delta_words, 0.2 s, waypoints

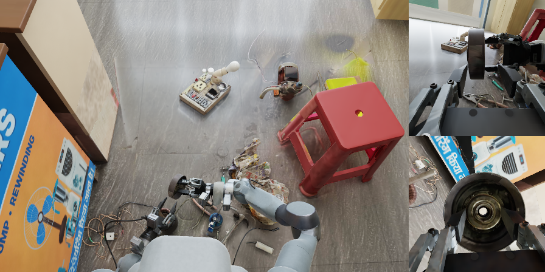R -97 1314 429, -99 7 12, -2 -92 40, 54. L -122 1301 359, 44 13 89, 89 -20 -41, 49. Camera 1560, 1 89 46, 100 -2 0

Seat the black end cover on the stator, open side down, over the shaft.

R right 18 away 15 tipaway 2 ccw 1 tipright 2 close 40 L right 1 down 2 near 1 tipaway 0 open 1
